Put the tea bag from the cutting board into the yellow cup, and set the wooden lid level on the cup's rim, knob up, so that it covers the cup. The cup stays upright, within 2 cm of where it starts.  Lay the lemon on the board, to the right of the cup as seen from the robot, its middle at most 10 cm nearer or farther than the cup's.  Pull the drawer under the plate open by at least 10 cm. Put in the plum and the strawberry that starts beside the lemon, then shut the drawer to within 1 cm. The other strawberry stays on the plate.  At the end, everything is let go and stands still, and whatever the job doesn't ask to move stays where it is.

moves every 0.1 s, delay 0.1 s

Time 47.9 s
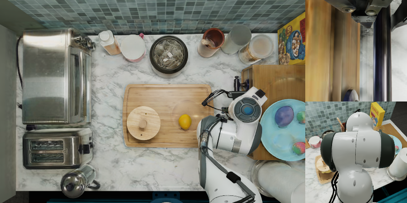C586 R580748250526597500597474500025e520609163

R431499499
R439499499
R448499499
R463499499
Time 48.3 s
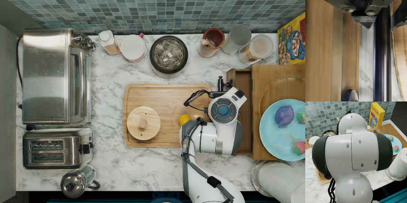C586 R562748250525597501597475500025e516607160

R474499499
R483499499
R488499499
R491499499
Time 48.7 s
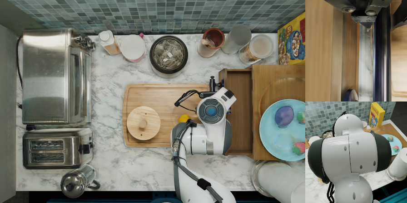C586 R555748250524597501597476500025e514606159

R493499499
R494499499
R494499499
R495499499
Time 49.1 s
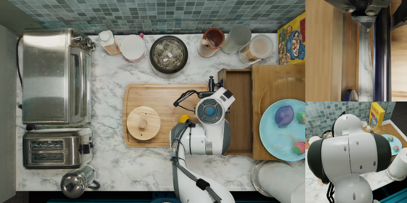C586 R553748250524597501597476500025e513606159

R498499499
hold
R503499499
R503499499
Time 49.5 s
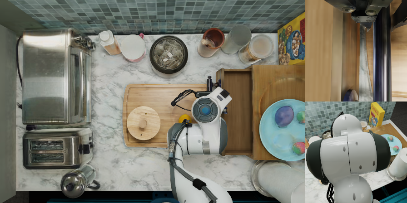C586 R552748250525597500597475500025e513606159

R503499499
R503499499
R503499499
R503499499
R503499499
R503499499
R503499499500500499518
R503499499500500499518
R503499499500500499518
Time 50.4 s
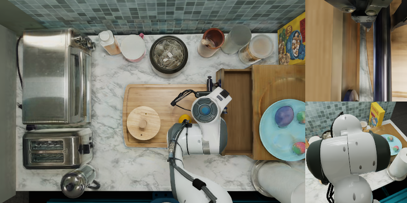C586 R552748249526597500597474500028e513606159

R501500502500499500511
R499503503
R498505503
R498505503
